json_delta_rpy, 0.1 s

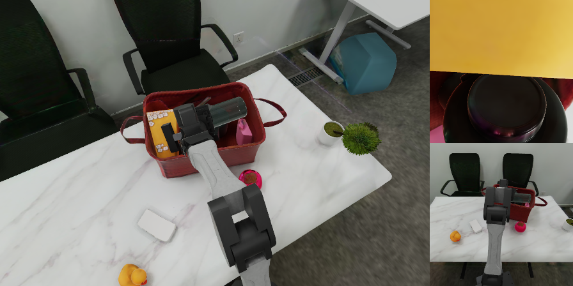R 474 -358 132, 45 -66 -60, 61 -26 74, 74. Camera 158 5 775, 33 -39 -86, -76 -65 0

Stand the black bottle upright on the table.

{"arm": {"position": {"x": 2.2, "y": -1.2, "z": 0.3}}}
